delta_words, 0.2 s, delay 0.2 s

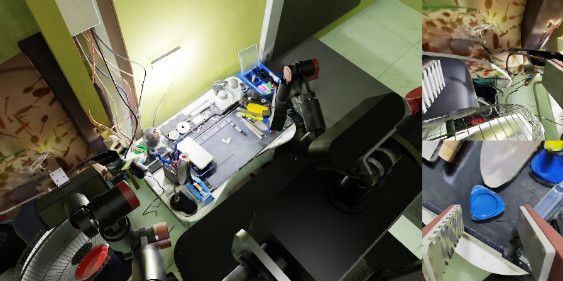R 248 1042 710, 0 100 0, 17 0 99, 39. L -349 726 325, -50 67 55, 76 3 65, 70. Camera 1073, 0 85 53, 100 0 0

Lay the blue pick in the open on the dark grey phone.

R left 3 down 21 tipaway 0 close 1 L right 0 tipaway 0
